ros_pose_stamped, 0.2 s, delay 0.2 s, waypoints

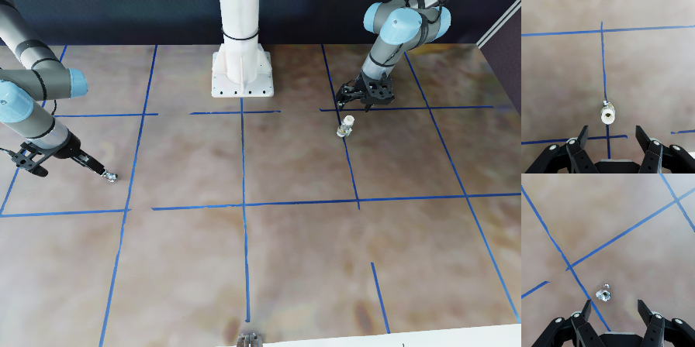R 474 -482 98, 0 -1 -100, -54 -84 1, 88. L 317 384 142, 0 0 -100, -8 -100 0, 88. Camera 846 3 805, -41 6 -91, 6 100 4
right_pose: {position: {x: 0.4740, y: -0.4819, z: 0.0976}, orientation: {x: 0.960, y: -0.281, z: -0.001, w: 0.005}}
right_gripper: {position: 0.0877}
left_pose: {position: {x: 0.3171, y: 0.3844, z: 0.1419}, orientation: {x: 0.999, y: -0.042, z: 0.003, w: 0.001}}
left_gripper: {position: 0.0880}

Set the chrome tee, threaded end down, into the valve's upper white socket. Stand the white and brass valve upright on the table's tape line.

right_pose: {position: {x: 0.4709, y: -0.4545, z: 0.0917}, orientation: {x: 0.955, y: -0.298, z: 0.000, w: -0.001}}
left_pose: {position: {x: 0.3170, y: 0.3841, z: 0.1420}, orientation: {x: 0.999, y: -0.044, z: 0.002, w: 0.002}}
